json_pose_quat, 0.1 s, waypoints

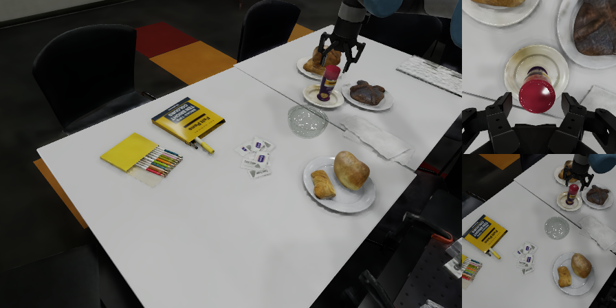R 766 -313 136, -1 1 -100, -91 -41 0, 64. Camera 253 530 608, 54 -46 -71, -59 -81 7
{"arm": {"position": [0.766, -0.313, 0.136], "rotation": [0.001, -0.840, 0.543, 0.004], "gripper": 0.064}}

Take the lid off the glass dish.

{"arm": {"position": [0.766, -0.314, 0.149], "rotation": [0.001, -0.839, 0.543, 0.003]}}
